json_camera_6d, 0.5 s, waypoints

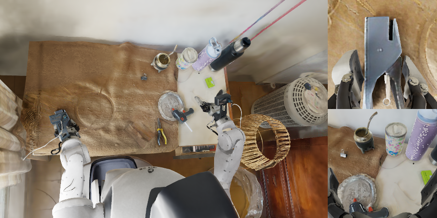R 202 -78 1183, -38 -86 34, 89 -26 37, 126. L -462 66 1169, -47 -52 72, 88 -31 35, 60. Camera 1265, 30 -20 -93
{"right": {"position": [0.202, -0.078, 1.183], "rotation": [0.230, -0.441, -0.868, 0.895, -0.255, 0.366], "gripper": 0.126}, "left": {"position": [-0.462, 0.066, 1.169], "rotation": [-0.039, -0.796, -0.604, 0.884, -0.309, 0.351], "gripper": 0.060}}

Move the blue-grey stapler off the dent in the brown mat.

{"right": {"position": [0.202, -0.078, 1.183], "rotation": [0.230, -0.441, -0.868, 0.895, -0.255, 0.366], "gripper": 0.126}, "left": {"position": [-0.462, 0.066, 1.171], "rotation": [-0.042, -0.792, -0.609, 0.880, -0.317, 0.352], "gripper": 0.085}}
